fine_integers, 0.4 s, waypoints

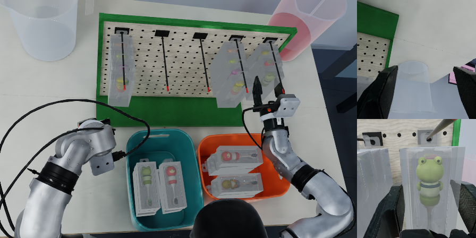R 427 -213 282, 99 6 16, 6 -100 0, 49. L 308 229 214, 43 17 -89, -36 93 1, 60. Camera 8 211 978, 39 -24 -89, -7 -97 23
42691,-21293,28194,-20077,-591,-23543,4858,30767,22918,21377,-4875,26191,1301,6044

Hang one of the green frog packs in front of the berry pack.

43029,-21631,28364,-20123,-483,-23588,823,30796,22885,21390,-4839,26327,1305,5954
